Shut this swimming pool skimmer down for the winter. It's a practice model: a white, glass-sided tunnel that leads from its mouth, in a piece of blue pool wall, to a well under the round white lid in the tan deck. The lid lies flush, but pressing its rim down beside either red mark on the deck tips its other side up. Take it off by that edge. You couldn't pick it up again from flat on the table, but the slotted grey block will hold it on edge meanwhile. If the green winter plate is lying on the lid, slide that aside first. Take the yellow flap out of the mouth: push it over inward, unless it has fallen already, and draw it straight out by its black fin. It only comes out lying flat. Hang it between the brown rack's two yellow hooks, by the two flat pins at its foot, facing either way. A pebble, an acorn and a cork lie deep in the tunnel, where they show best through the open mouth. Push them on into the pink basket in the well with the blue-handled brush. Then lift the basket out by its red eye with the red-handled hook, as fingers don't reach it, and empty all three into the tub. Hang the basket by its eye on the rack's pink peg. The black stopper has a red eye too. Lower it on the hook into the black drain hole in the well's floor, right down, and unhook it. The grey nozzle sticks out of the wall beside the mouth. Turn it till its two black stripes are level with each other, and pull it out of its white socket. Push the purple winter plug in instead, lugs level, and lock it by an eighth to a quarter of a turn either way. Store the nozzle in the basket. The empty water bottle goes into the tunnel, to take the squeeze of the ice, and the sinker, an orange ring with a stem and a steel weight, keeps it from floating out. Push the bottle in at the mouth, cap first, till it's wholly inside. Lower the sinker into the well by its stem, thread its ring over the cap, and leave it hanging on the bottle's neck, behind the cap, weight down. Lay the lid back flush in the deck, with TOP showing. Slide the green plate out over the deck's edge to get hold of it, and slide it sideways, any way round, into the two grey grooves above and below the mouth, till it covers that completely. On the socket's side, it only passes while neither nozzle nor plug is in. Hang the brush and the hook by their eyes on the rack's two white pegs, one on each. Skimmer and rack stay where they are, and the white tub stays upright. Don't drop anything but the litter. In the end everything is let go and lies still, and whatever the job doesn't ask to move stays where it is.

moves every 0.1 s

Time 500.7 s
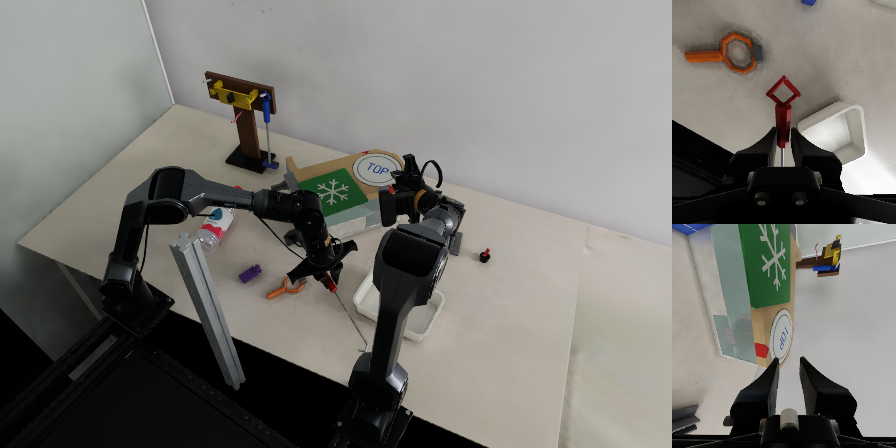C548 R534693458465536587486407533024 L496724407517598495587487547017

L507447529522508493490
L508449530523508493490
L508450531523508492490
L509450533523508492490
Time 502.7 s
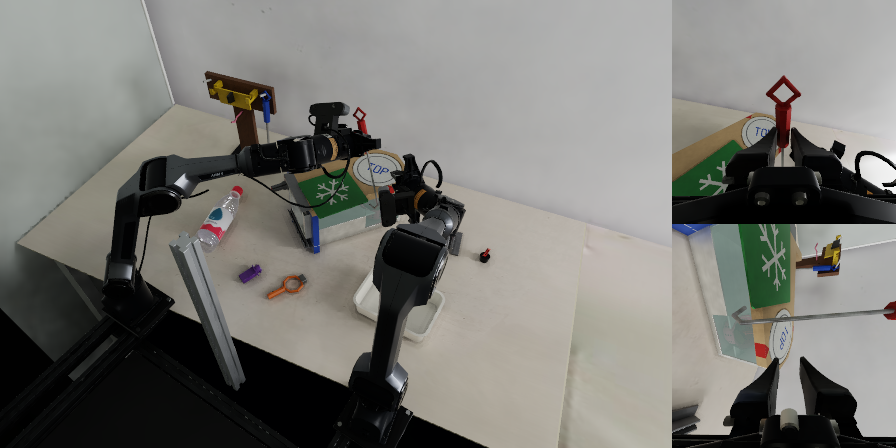C548 R534693458465536587486407533024 L516664465556540573583465456017

L506464544525507501490
L503471531518505500490
L502476529516505500490
L501478528516505501490
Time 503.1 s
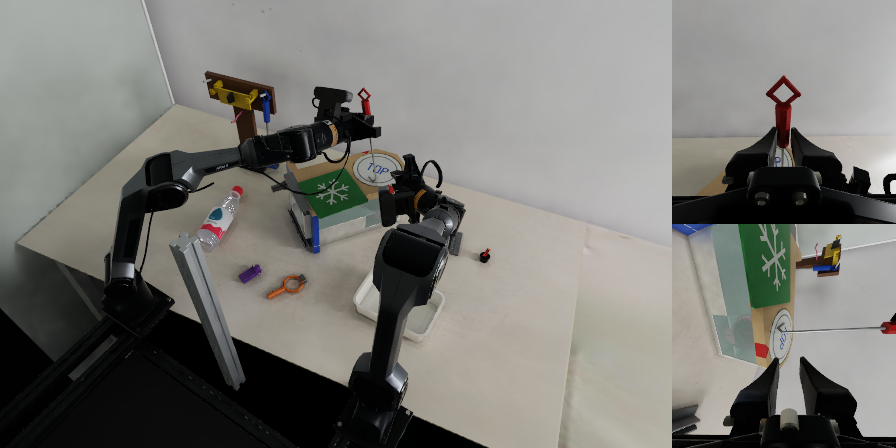C548 R534693458465536587486407533024 L518659476560528575580478444017

L502479526516505501490
L499482520512503501490
L498483517510502500490
L498483515509502500490
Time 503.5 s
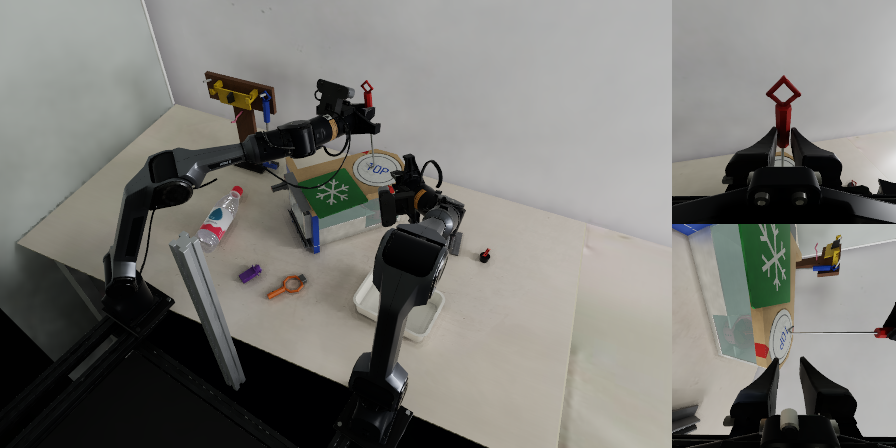C548 R534693458465536587486407533024 L519658482562522575578487439017

L498483515509503500490
L498484515508502500490
L497483513507502499490
L497483511507501499490
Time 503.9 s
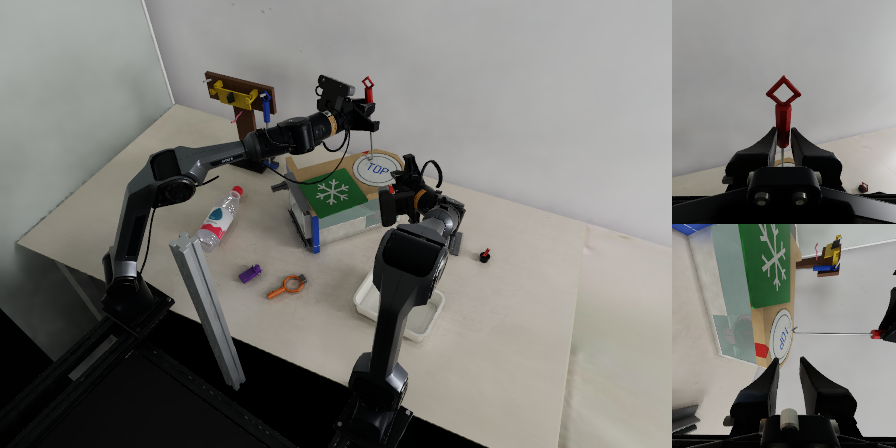C548 R534693458465536587486407533024 L519657486564519574576493436017

L498483511507501499490
L498484511507501499490
L497484509505501498490
L497485506504501498490
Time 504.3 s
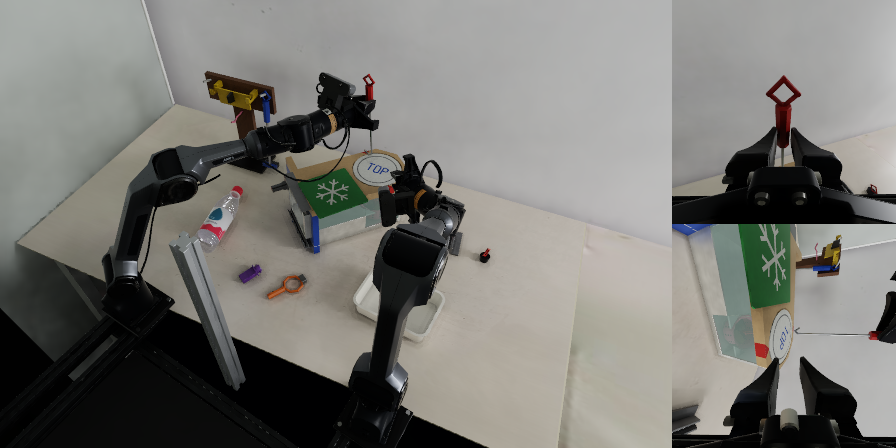C548 R534693458465536587486407533024 L519657489565516574576497435017

L496484504503500497490
L497485502503500497490
L497485502502500497490
L497486502
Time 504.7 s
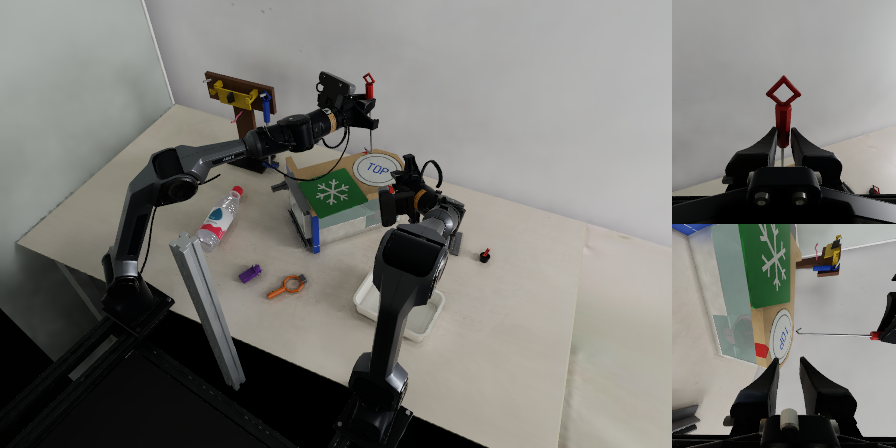C548 R534693458465536587486407533024 L519656489565515574575498434017

L496487502
L496487502
L496487502
L496487502
L496487502
L496487502
L496487502
L496487502
L496487502
L496487502
L496487502
L496488502
L497488502
L497488502
L497488501
L497488501
L497488501
L497488501
L497488501
L497488501
L497489501
L497492501
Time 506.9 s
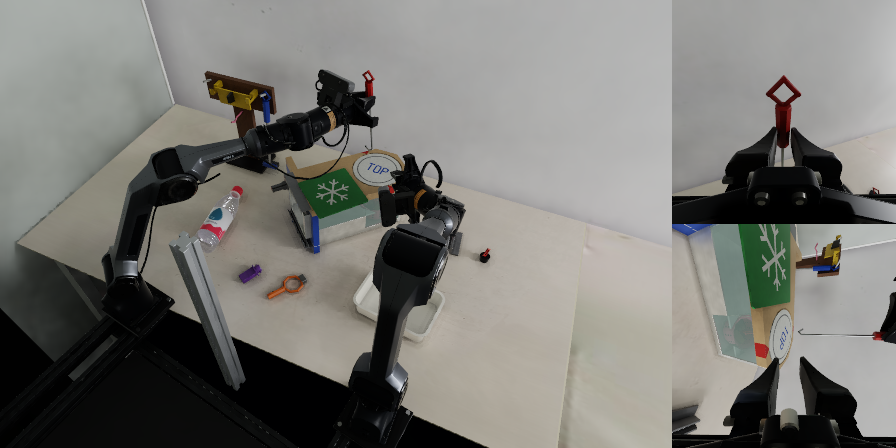C548 R534693458465536587486407533024 L519655490565514574575498434017

L498494500
L498494500
L498494500
L498502499
L497507499
L497509498
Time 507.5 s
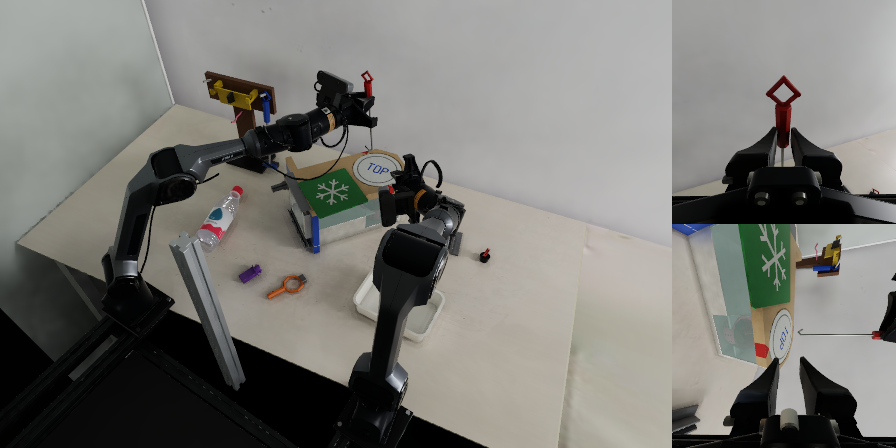C548 R534693458465536587486407533024 L519656490566513574575497434017

L498511499
L498510499
L498506499
L498505499
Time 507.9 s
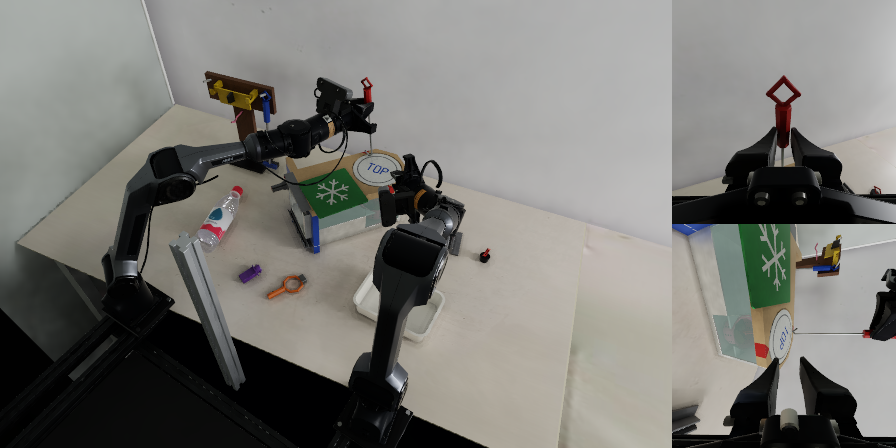C548 R534693458465536587486407533024 L519659489566513574575496434017

L498505499
L498504500
L498505500
L499508500
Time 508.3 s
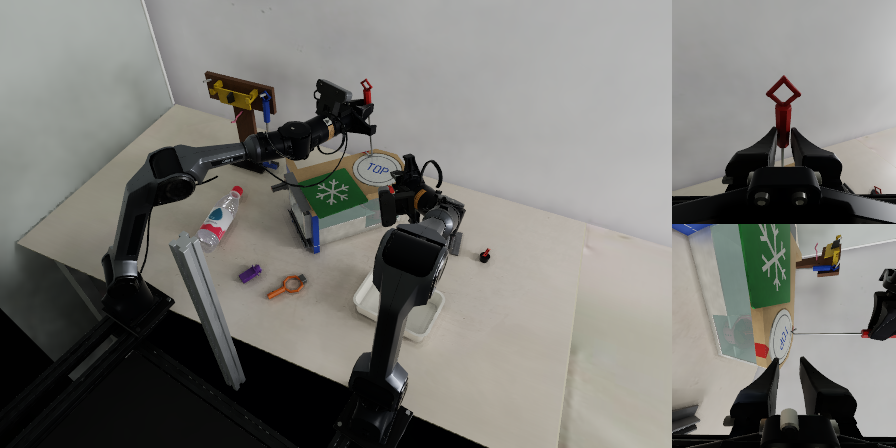C548 R534693458465536587486407533024 L518660489566512574575496434017

L498508500
L499507500
L499506500
L499504500
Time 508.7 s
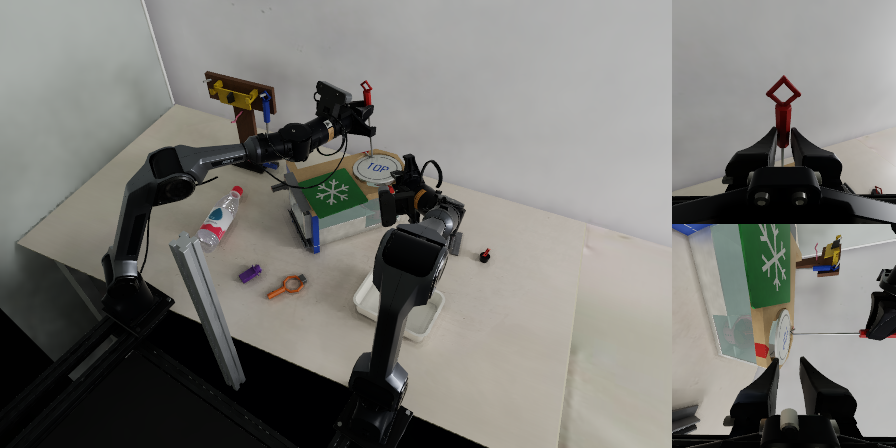C548 R534693458465536587486407533024 L519661489566512574575497434017

L499505500
L499505500
L499505500
L499505500
L499505500
L499505499
L499505500
L499505500
L499505499
L499505499
L499505500
L499505500
L499504500
L499504500
L499504499
L499504499
L499505500
L499504500
L499504499
L499504500
L499505500
L499504500
L499504500
L499504500
L499504500
L499504500
L499504500
L499504500
L499504500
L499504500
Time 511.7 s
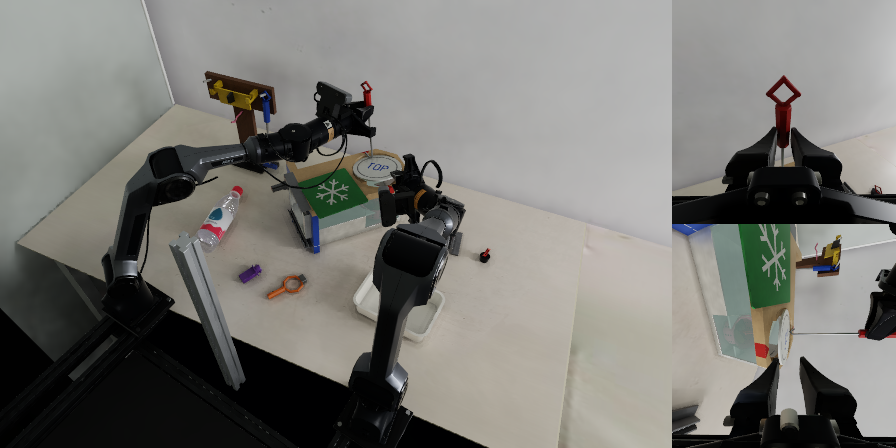C548 R534693458465536587486407533024 L519661489566512574574497433017

L499503500
L499503500
L499502500
L499502500
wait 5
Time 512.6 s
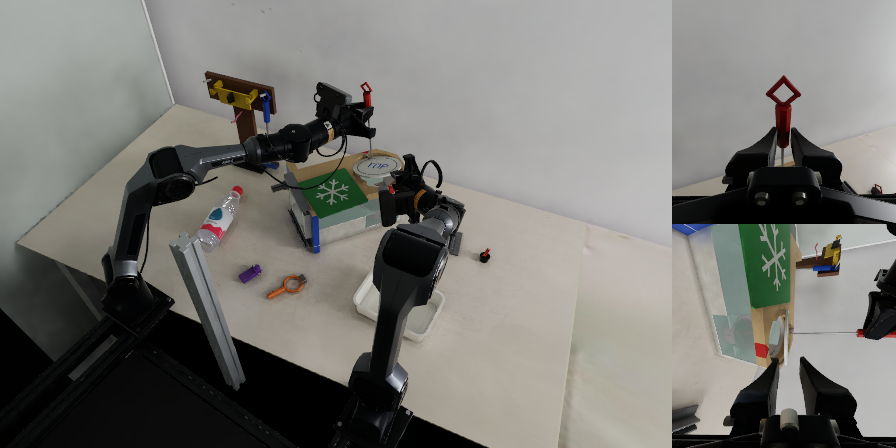C548 R534693458465536587486407533024 L518662489566512574575497433017

hold
hold
R496506509503500502500 L500500500
R493512517505500503500 L500499500
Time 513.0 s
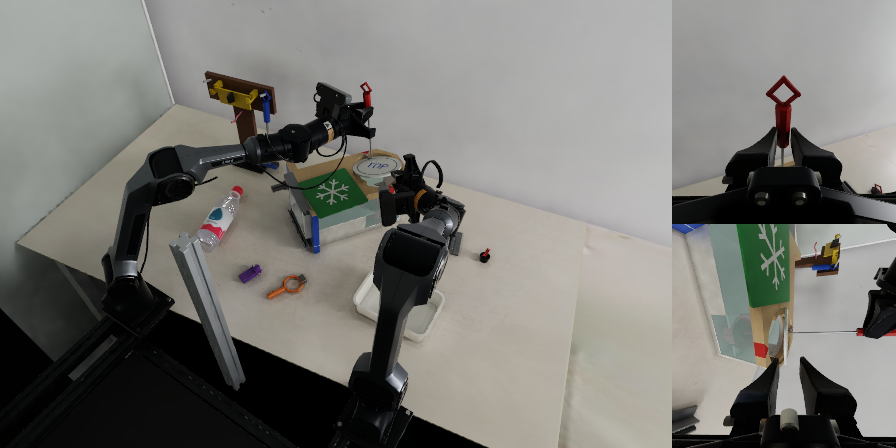C548 R535694459465534587487406532024 L518662489566512574575497433017

R493513517505500503500
R492511516503500502500
R492508516
R493505512
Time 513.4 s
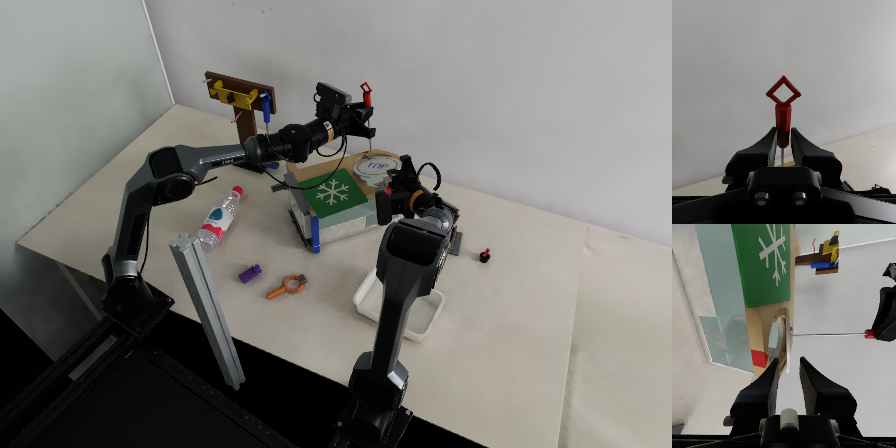C548 R532697464464531588488405528024 L518662489566512574575497433017

R494505512
R496506512
R496506512
R497506509
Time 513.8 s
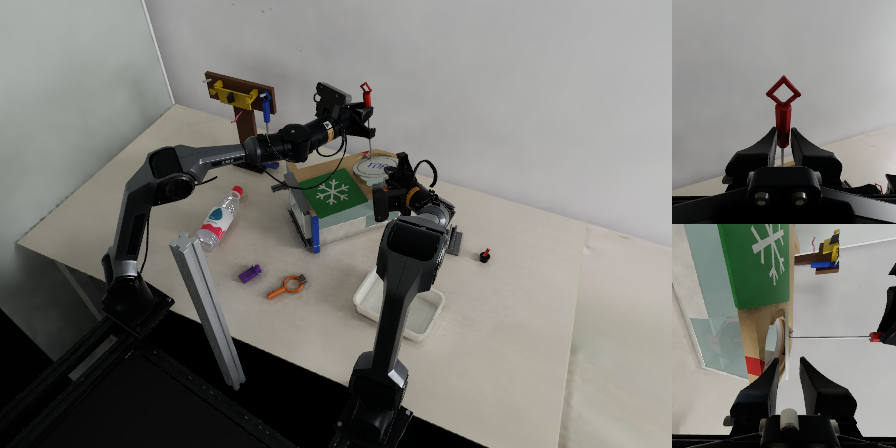C548 R531698467464530588488405528024 L518662489566513574575497433017

R497506508
R497505509
R497506510
R496506510
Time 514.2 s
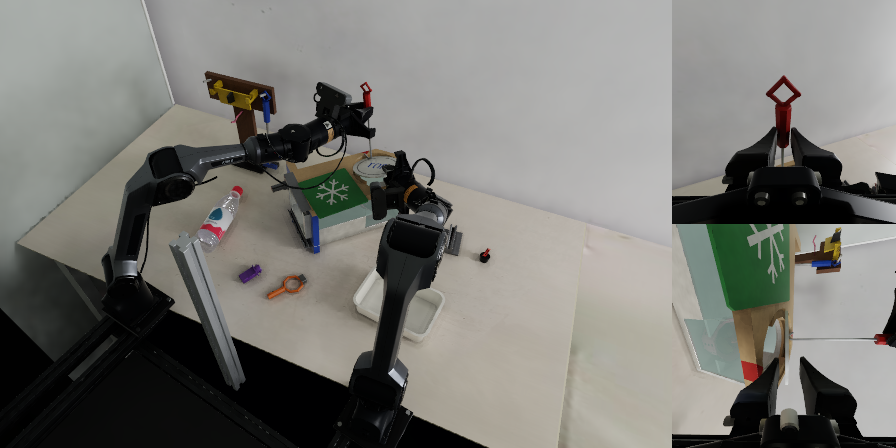C548 R530698469464530588488405528024 L518662489566513574575497433017

R497506508
R498505505
R499504503
R499503502499501500476
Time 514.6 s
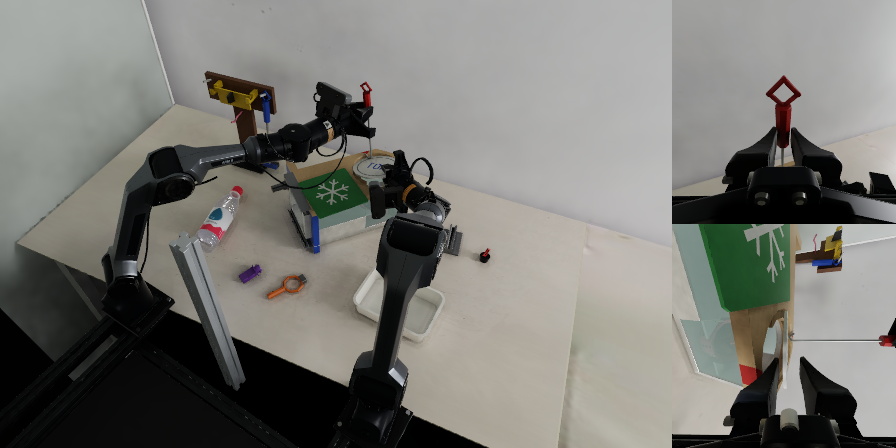C548 R530699470464530588488405528017 L518662489566513574575497433017

R499503502499500500476
R499503502499500500491
R499502502
R498502502
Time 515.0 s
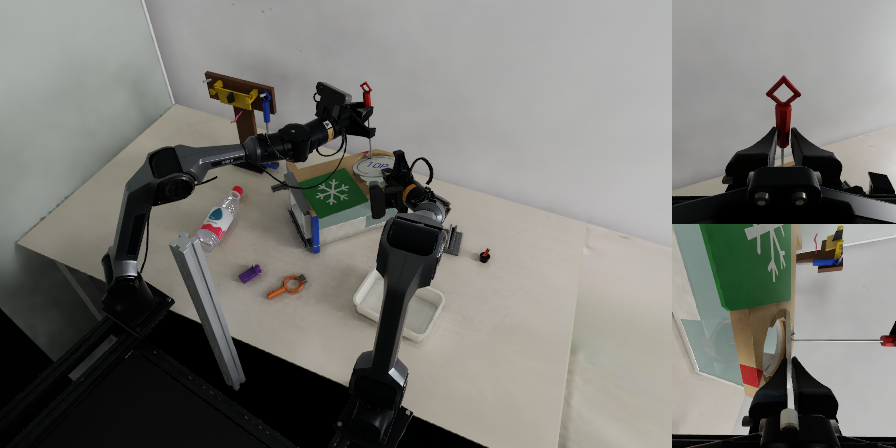C548 R530699471464531588488405529004 L518662489566513574575497433017

R498502502
R498502502
R498502502
R497503502
R498502502
R499502502
R499502502
R499502502
R499502502
R499502502
R499502501
R500502501
R499502501
R499502501
R502498495 L499486500500500499490
R505494489 L499472499
R510481475 L499462499
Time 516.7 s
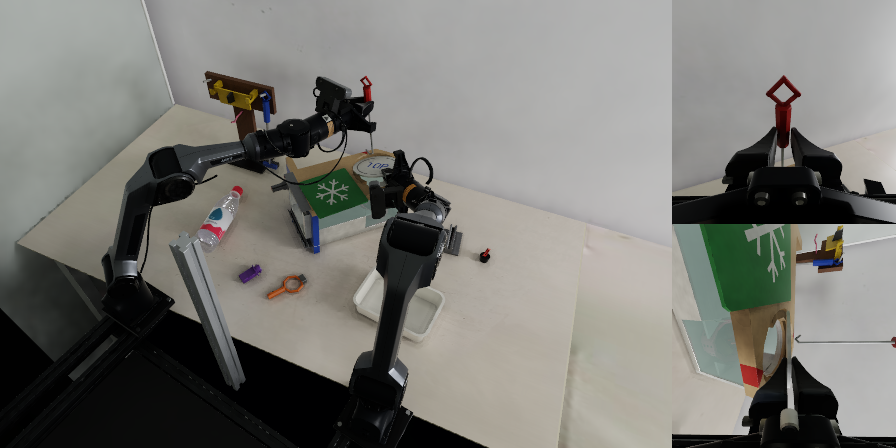C548 R530699470464532588488405529004 L518656489566512574575495434017

R513468463 L499459499
R519467464500507504498 L499474499
R521472470499513509498 L500491499
R519484481498517512498 L502502499
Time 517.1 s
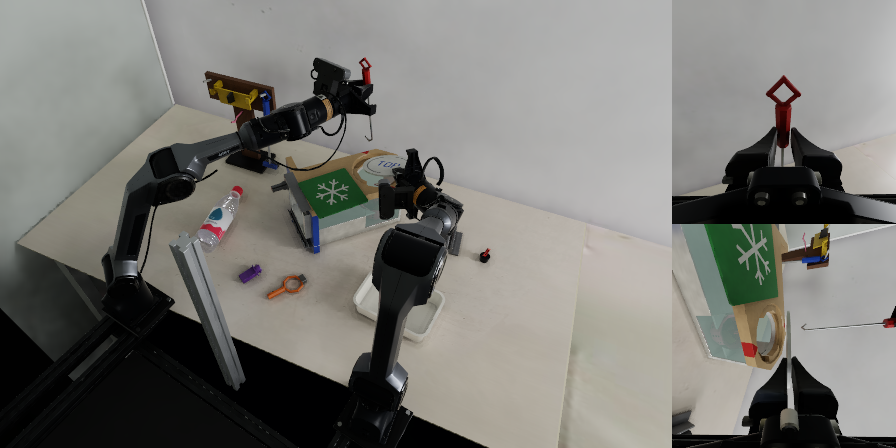C548 R536689460470531590495405531004 L517647489565512575576495435017

R520492488497519513498 L503502499
R521497494497520514498 L502502499
R520500495498521514498 L502501499
R518501497498521514498 L502500499
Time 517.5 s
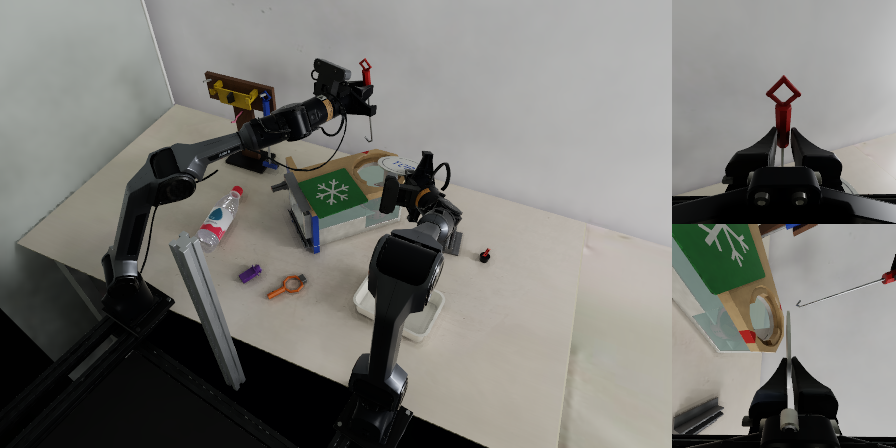C548 R542689459487532594516407534004 L517648490565512575576495435017

R517502497498520514498 L502500499
R516502497497520514498 L502500499
R516503496497520514498
R515504496497520514498 L502500499
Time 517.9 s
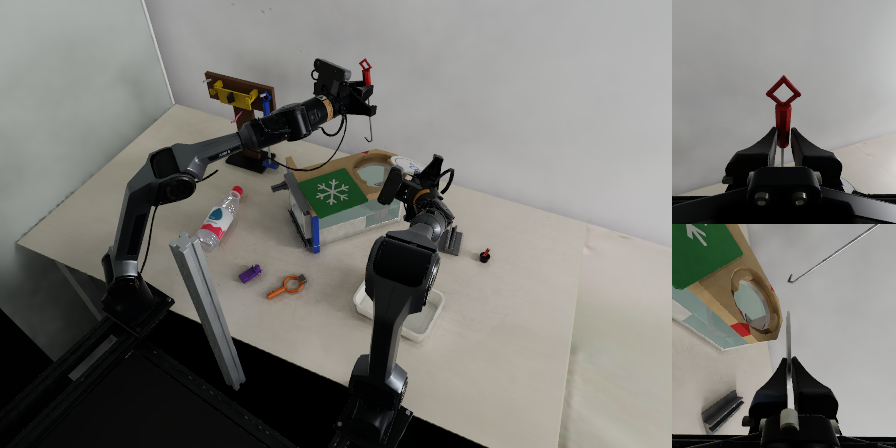C548 R547691459504535594537413531004 L517648490565513575576495435017

R515505496497519514498
R515505495497519515498
R514506495497519515498
R514506495496519515498
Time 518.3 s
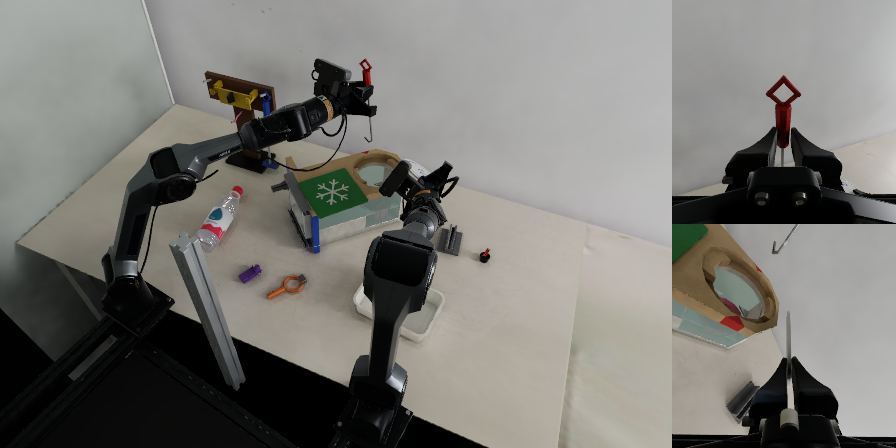C548 R552695459518542589557422525004 L518648490565513575576496435017

R513505495496518514498
R513506495496517514498
R513508495496517515498
R513509495495517516498
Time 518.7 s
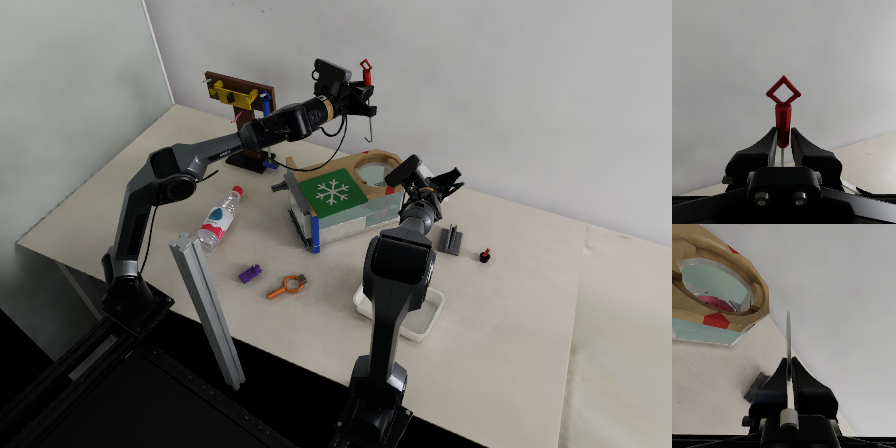C548 R556697457528551582573433516004 L518648490565513575576496435017

R512509495495517516498
R513509493495516516498
R514509492495516516498
R514510492494515516498
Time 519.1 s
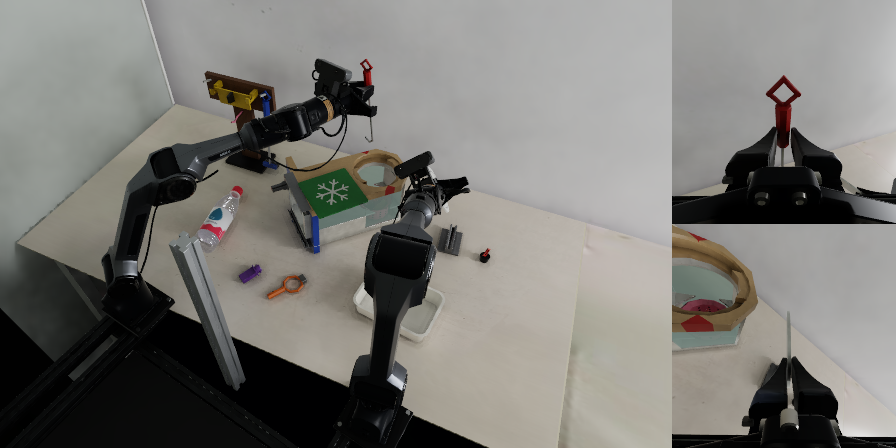C548 R559701456532562572586449505004 L518648489566512574575496434017

R516509491494515517498
R517509490494514517498
R517509490495514517498
R517509489495513517498
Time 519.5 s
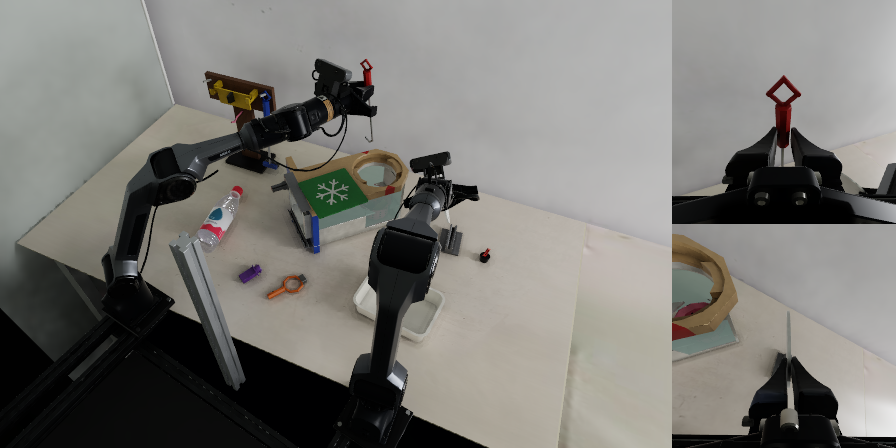C548 R564704454530573561594468492004 L518648489566512574575496434017

R517509489494513517498
R517508489495512516498
R515506490496511514498
R513505491497509512498
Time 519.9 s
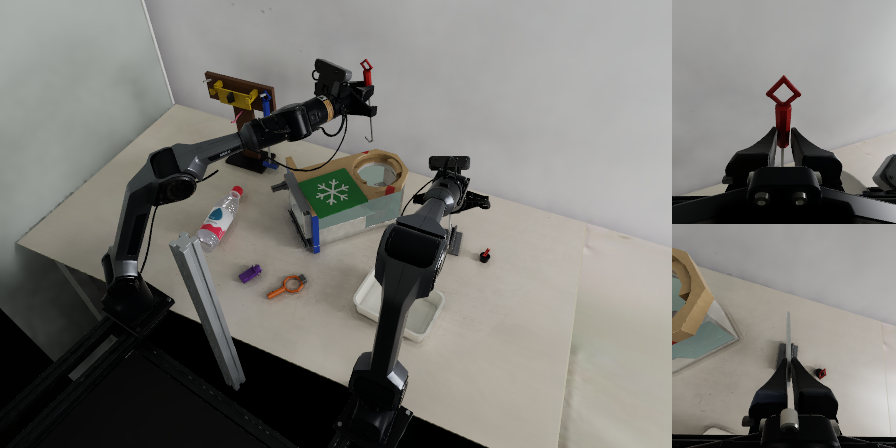C548 R569707452524581553597484480004 L518648489566512574575496434017

R509502493498505507498
R508501494499504506498
R508501494499504506498
R509501494498505507498
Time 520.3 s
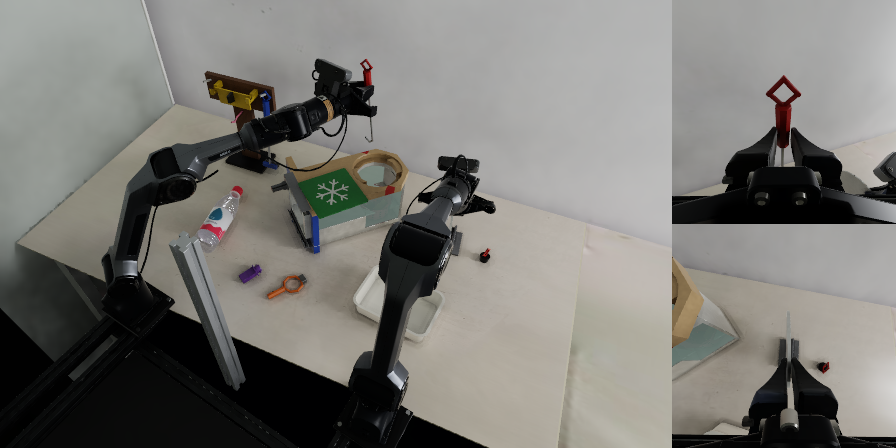C548 R570708450520585549596492475004 L518648489566512574575496434017

R510502493498506508498
R509502493498505507498
R507501495499504504498
R505499496
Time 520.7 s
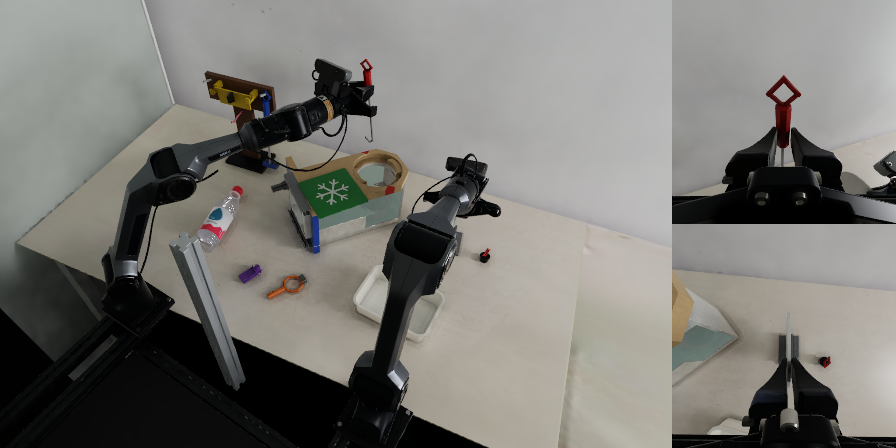C548 R572709449516587546596498470004 L518648489566512574575496434017

R503498498
R504498498
R504498498
R504498498
R504498498
R503497498
R503497497
R503497497
R503498497
R503498498
R503497498
R504497497
R504497497
R503497498
R504497498
R504497498
R503498498
R503498497
R504498497
R503498497
R503498497
R503498497
R503498497
R504498497
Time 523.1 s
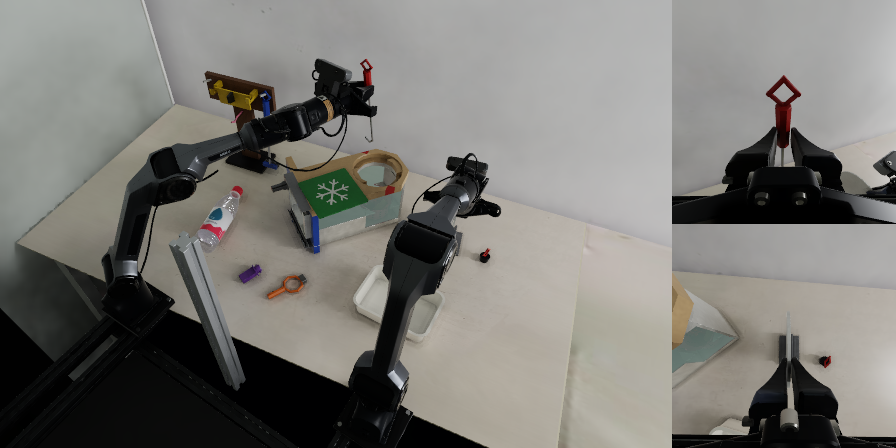C548 R572709449516587546595498470004 L518648489566512574575496434017

R503498498
R502498498
R501498498
R501498498
R503507499
R504513500501501499498
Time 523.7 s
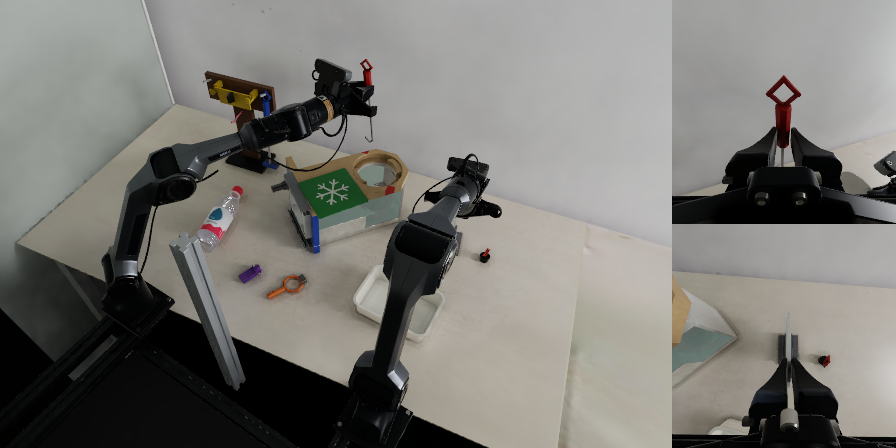C548 R573710449516587546595499469004 L518648489566512574575496434017

R505515501
R504516501
R503514501
R502512500
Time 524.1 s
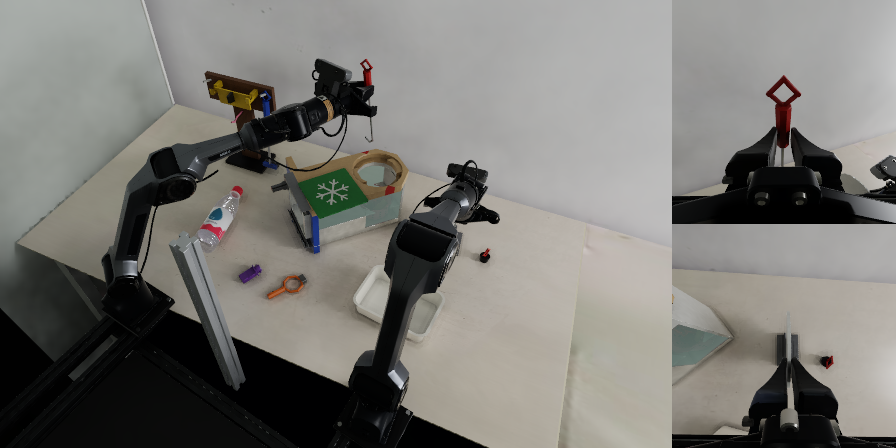C548 R573714449517587546595498468004 L518648489566512574575496434017

R502508500
R502508500
R502508500
R502510500
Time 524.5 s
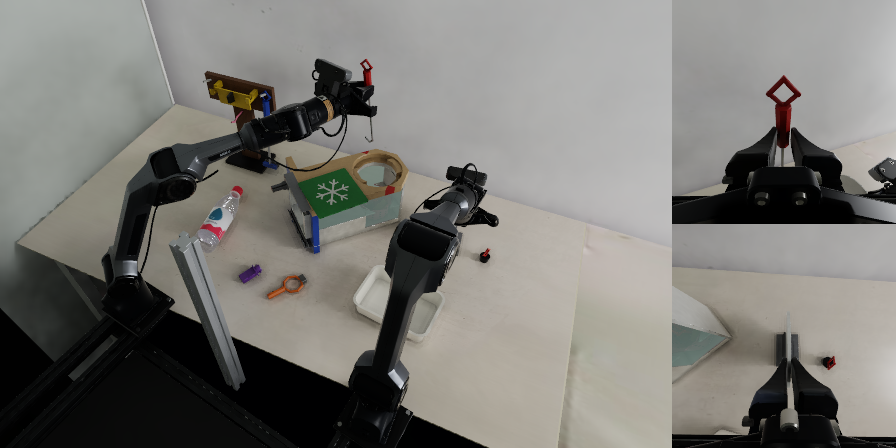C548 R573716449517587547595498468004 L518648489566512574575496434017

R502510500
R502507500
R501504500
R501502500500500500526
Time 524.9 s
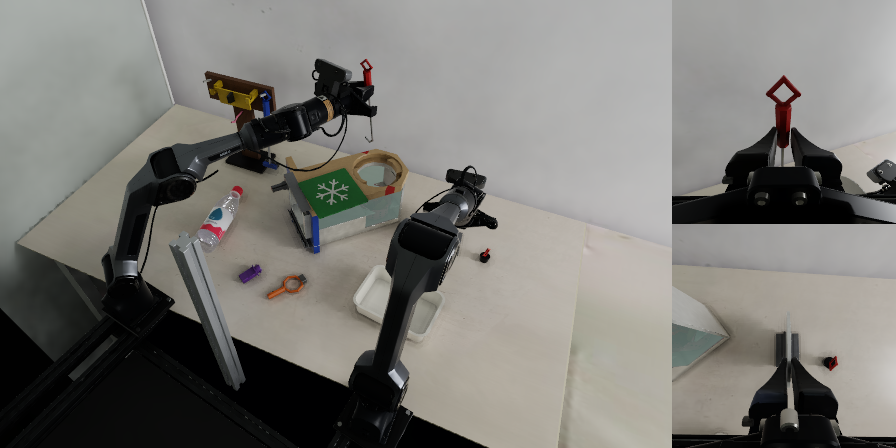C548 R573718449517587546595499468008 L518648489566512574575496434017

R501502500500500500526
R501502500500500499516
R501502500
R501502500
R501502500
R501502500
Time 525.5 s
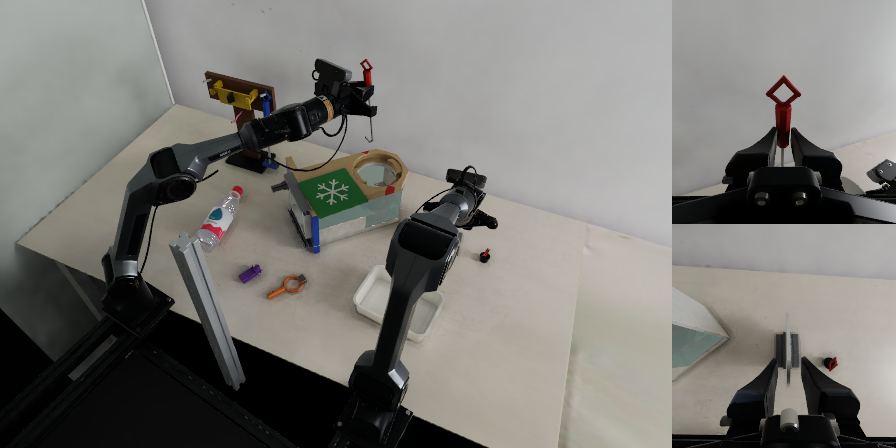C548 R574718449517587547595498468028 L518648489566512574575496434017

R500502499
R500502499
R500503499
R500502499
R500502499
R500502499
R500502499
R500502499
R500502499
R500502499
R500502499
hold
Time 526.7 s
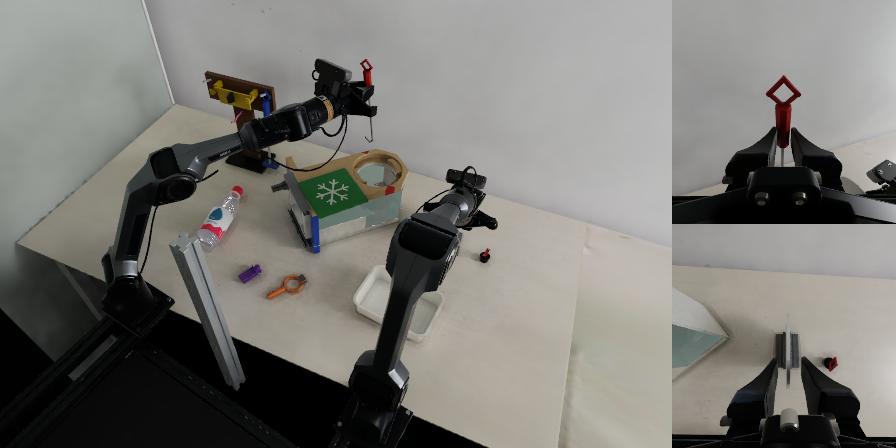C548 R574718449517587547595498468028 L518648489566512574575496434017

hold
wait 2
R498488493
R495475485
R490465487499495499513
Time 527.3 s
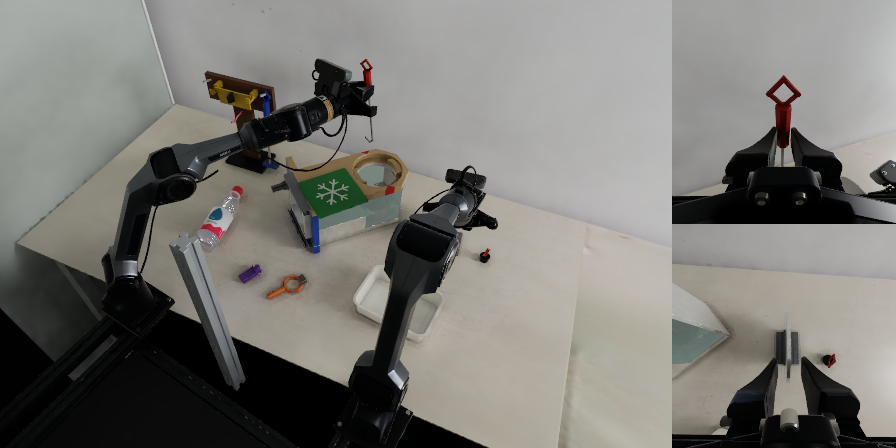C548 R573715447517587546595498469031 L518648489566512574575496434017

R487460491499489498513
R485470502499483496519
R484480511499479495513
R483488518500477495517
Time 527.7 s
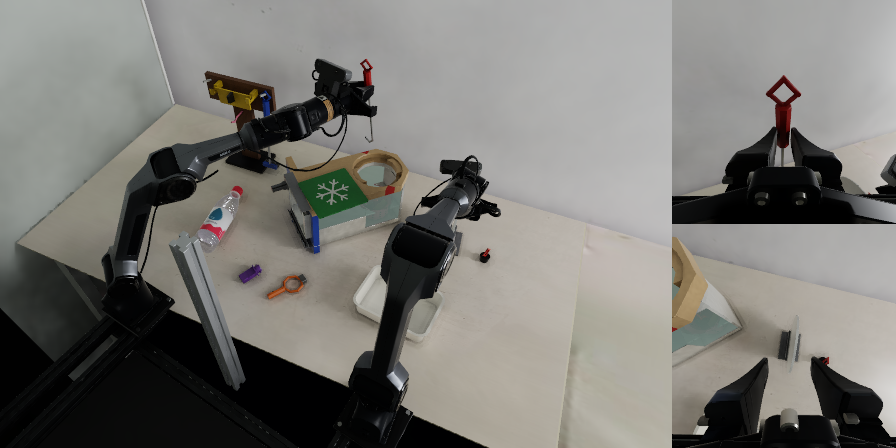C548 R570707447513587548599493486056 L518648489566512574575496434017

R482494521499476495512
R481500523499476495516
R481503523499476496511
R482504524499476496515
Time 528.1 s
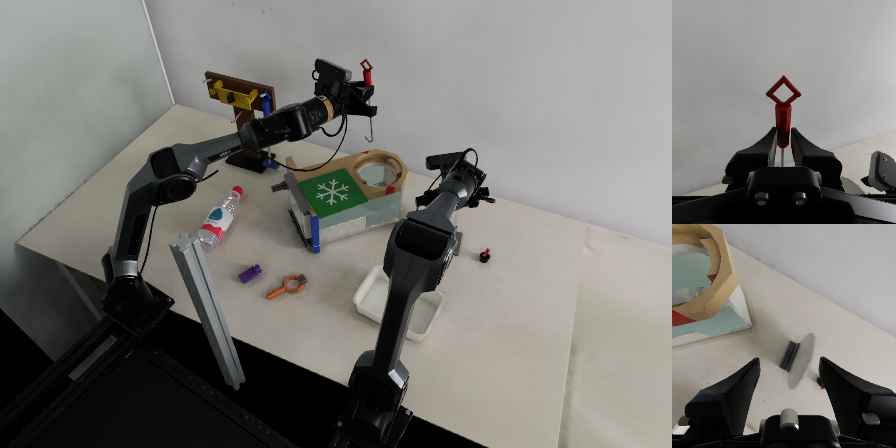C548 R565708454506587549598487512078 L518648489566512574575496434017

R482505524499476496511
R482505523499476496515
R481506523500476496511
R481507522500476496509
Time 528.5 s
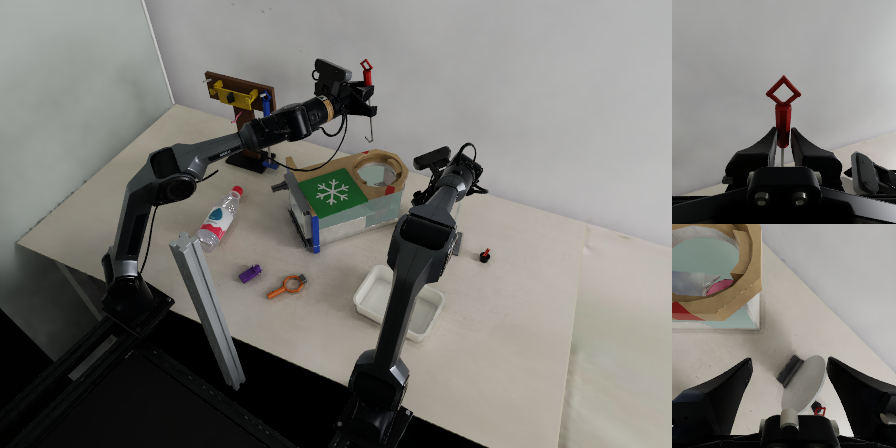C548 R561712461498587549591482537096 L518648489566512574575496434017

R480507522500476495505
R480508521501476495500
R480508520501476496500
R485504514501483498500
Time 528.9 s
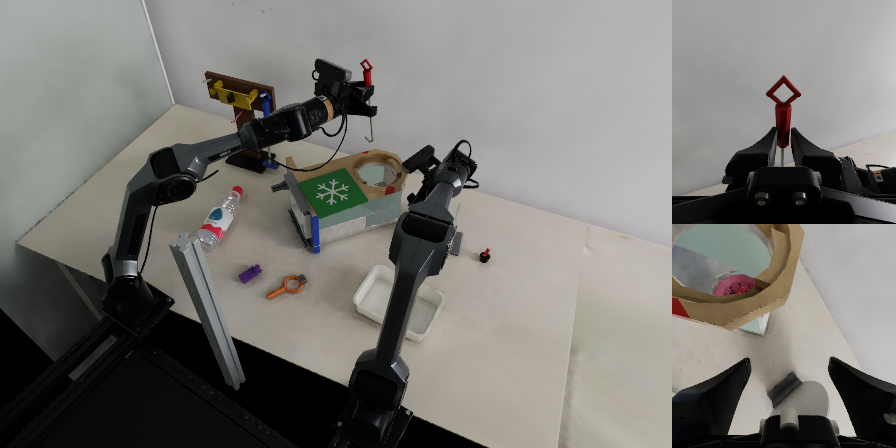C548 R557716468491588548577476559099 L518648489566512574575496434017

R485503512500485498500
R486502511501485498500
R486502511501485498500
R488501508501489499500
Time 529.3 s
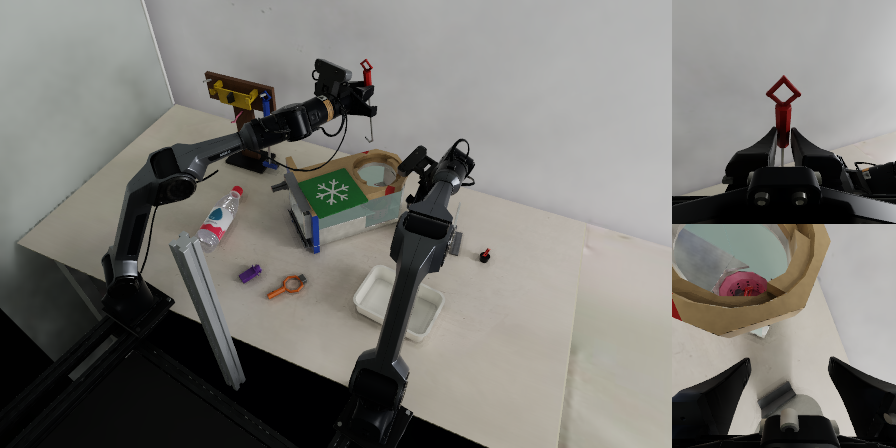C548 R555718471487588546567473569099 L518648489566512574575496434017

R488500507500491500500
R488500506501491500500
R488500506501490500500
R488500506501490500500
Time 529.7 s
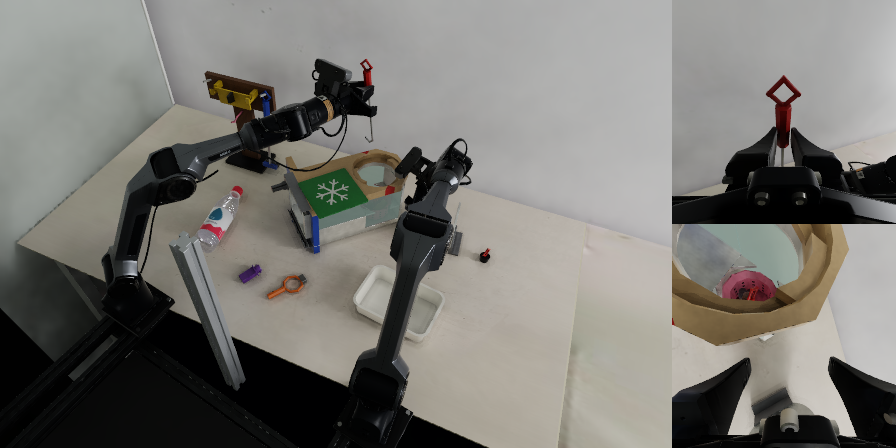C548 R553720473485588546560472574099 L518648489566512574575496434017

R488500507500490500500
R489499506500492500500
R490498504500494501500
R492497501500496501500
